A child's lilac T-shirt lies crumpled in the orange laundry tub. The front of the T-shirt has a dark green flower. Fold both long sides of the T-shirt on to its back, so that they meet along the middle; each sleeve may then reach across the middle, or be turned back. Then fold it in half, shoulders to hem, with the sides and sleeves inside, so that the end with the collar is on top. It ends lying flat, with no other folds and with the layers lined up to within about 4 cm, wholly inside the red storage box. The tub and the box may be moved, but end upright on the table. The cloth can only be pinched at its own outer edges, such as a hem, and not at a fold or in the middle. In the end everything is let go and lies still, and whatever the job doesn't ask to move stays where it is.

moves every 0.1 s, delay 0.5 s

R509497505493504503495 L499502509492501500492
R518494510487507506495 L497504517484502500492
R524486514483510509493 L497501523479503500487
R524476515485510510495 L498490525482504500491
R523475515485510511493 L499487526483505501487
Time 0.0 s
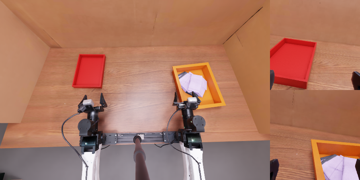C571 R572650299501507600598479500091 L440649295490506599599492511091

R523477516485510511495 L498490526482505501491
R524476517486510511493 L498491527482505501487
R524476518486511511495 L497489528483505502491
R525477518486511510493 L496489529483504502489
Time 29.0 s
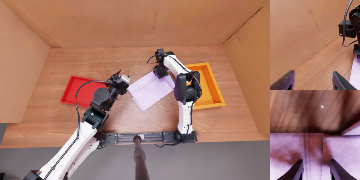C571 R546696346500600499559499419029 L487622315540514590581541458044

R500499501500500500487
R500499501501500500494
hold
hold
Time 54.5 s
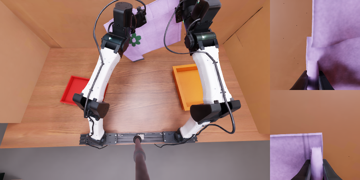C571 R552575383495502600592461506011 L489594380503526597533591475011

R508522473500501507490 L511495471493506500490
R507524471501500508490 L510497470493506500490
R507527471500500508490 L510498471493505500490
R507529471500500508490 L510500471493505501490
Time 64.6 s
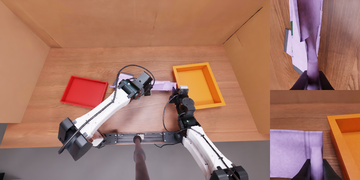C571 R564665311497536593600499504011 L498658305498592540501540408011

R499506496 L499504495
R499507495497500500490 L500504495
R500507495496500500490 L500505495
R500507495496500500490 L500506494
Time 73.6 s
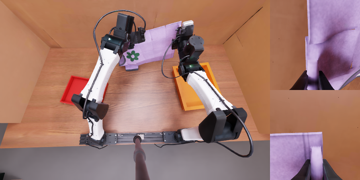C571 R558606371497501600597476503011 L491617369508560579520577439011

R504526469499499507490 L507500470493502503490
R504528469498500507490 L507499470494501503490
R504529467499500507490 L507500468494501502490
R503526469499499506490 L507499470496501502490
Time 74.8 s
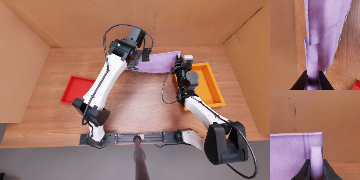C571 R562631347497500600600492503011 L496632344503584554504554416011

R499528467497499503490 L503512467496499501490
R499528467494499503490 L503514466497499501490
R499530465492500502490 L502517462498499501490
R499526468493500502490 L501514466
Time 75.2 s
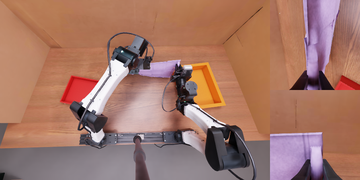C571 R563639338497500600600495503011 L496638335501588547503547412011

R499528470489500502490 L500515466499499500490
R499532468485500501490 L500518465
R499526470488501502490 L499517466
R499524472488501501490 L499518467
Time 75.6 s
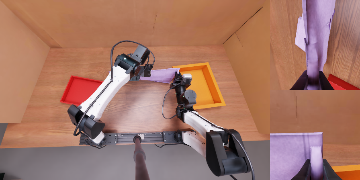C571 R564646329497503600600497503011 L497644325500591541502541409011

R500530474486501501490 L498519469
R500529475487501501490 L497520469
R500521482492501501490 L497513478
R500522484492501501490 L497511482
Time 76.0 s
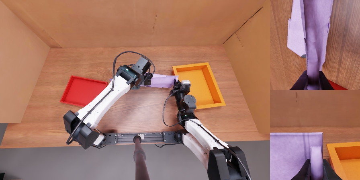C571 R564655320496517598600498504011 L498650316500592539501539408011

R500523484491501500490 L497510484
R500524484491501500490 L497511482
R500520486493501500490 L497509483
R500519488493501500490 L497508485
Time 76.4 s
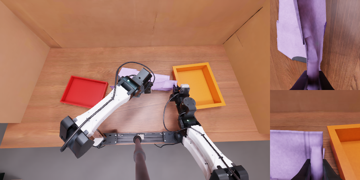C571 R564661313496530595600499504011 L498657307500592539501539408011

R500518489494500500490 L497506487
R500516489495500500490 L497506488
R499516489495500500490 L497506488
R499517488494500500490 L497507488
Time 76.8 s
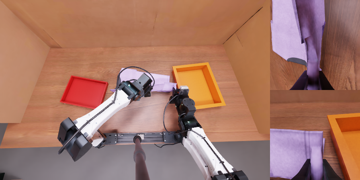C571 R564665310496538593600500504011 L498660304500592539502539408011

R499517489495500500490 L497505489
R499513491496500500490 L497503491
R499512492 L496501492
R499511493 L496501493
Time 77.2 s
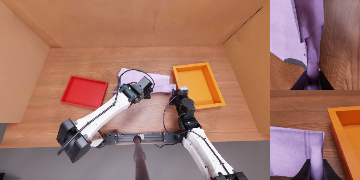C571 R564667309497542591600500504011 L498663302500592539502539408011

R499510493 L497501493
R499510493 L497501493
R499510493 L497500494
R500508495 L498500497
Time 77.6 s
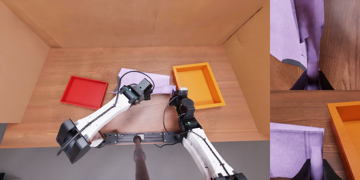C571 R564669308497545589600500504011 L499664301500592539503539408011

R501505498
R501502499
hold
hold
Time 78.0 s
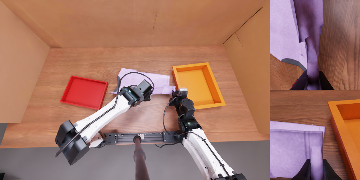C571 R564670307496545589600500504011 L498664299499592540502540408011

hold
R500500500500500500529
R500501500500500500529
R500500500500500500520
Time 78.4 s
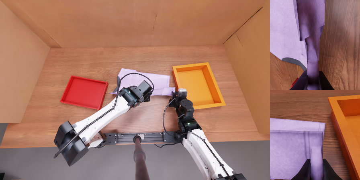C571 R564672306496547588600500504011 L498664299499592540503540409011

hold
hold
hold
hold
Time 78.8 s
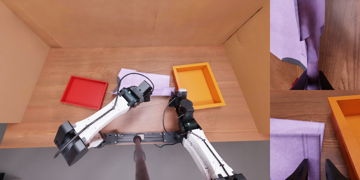C571 R564672306497547588600500504029 L498664299499592540503540409011

hold
R503487493 L500509496504502500490
R507474486 L499519492508504500490
R508460490505499501500 L496521490508504502490
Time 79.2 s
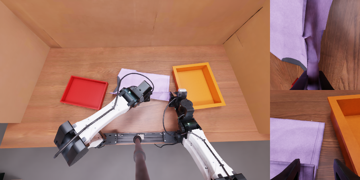C571 R564672306497547588600500504039 L498664299499592540503540409011

R506450498509499501500 L494524489510505503490
R505457496506497501500 L495527490513506502490
R504471502497497500500 L493531487514506503490
R503479509490497500500 L491531487514506504490
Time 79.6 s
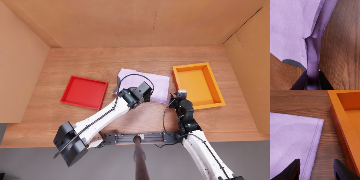C571 R565674303497552586600499504039 L498666298501590543502543410011

R502488514483496500500 L491523490511505505490
R503494515480496500500 L492516494508503505490
R504492516481496500500 L495506499506502504530
R504491517482496500500 L496502501504501503530
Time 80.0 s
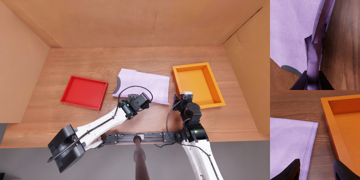C571 R569664299499550587600500501039 L499676294506584554498555416011

R504491517482497501500 L497500502502501503520
R505491518482497501500 L498500502
R506492519482498501500 L497487502498501502500
R506492519483498501500 L496475503496501502500
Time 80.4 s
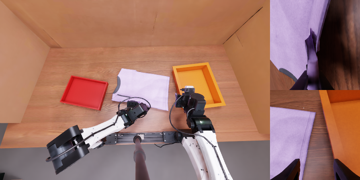C571 R571664301500569572600500501039 L497684291508577563493564423015

R507493520483498501500 L497472507490501500500
R507494519482498501500 L500476513486500497500
R508495520482498500500 L497489513481501498500
R509496520482499500500 L496497510477502498500
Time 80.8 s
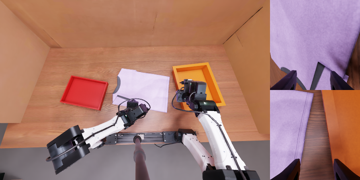C571 R572666304499587550600500502039 L496684290507577564492564424040

R510497519484499500500 L497501509475503499500
R510498518486499500500 L497503508474504499500
R509497515491499500500 L498502509475504497500
R508497512495500500500 L499502508478504496500
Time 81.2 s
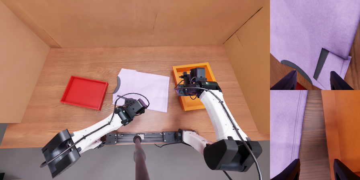C571 R574666307499597525600500503039 L492677291502583555490555417040

R507497509497500500500 L502502507482504496500
R506497508 L503501505485503496500
R506498507 L501501506486503497500
R505498505 L499501506486502497500
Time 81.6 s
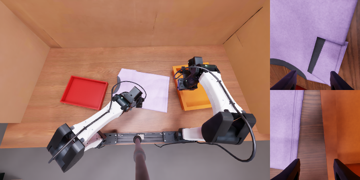C571 R575666311498600504600502503039 L487677294497594533491532406040

R505498505 L500501506488501497500
R505498505 L501501506489501497500
R504498504 L501501506489501497500
R502499502 L502501505492501497500
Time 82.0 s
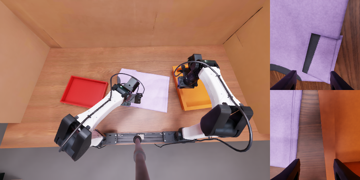C571 R576666313499600499600501503039 L485677295498599515490515402040

L503501504495501497500
L504500502496501497500
L503500503496500497500
L503501503497500497500
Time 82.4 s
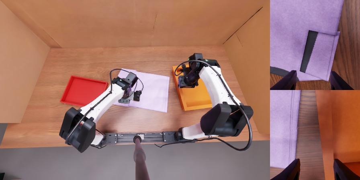C571 R577666314499600499600501503039 L483677297497600504490504401040

L503501503497500497500
L502501502497500498500
L502500501
hold
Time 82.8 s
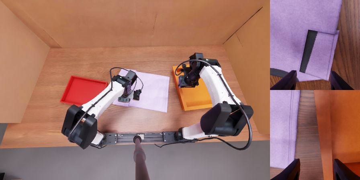C571 R577666314499600500600501503039 L483677297497600501489501401040

hold
hold
hold
hold
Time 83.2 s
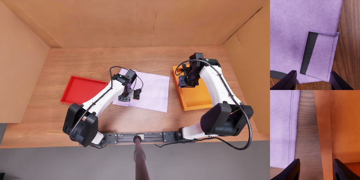C571 R577666314499600500600501503039 L484678298499600499489499401040

L498509503501505500500
L497518506501510500500
L495526506500514501500
L492532501497516502500
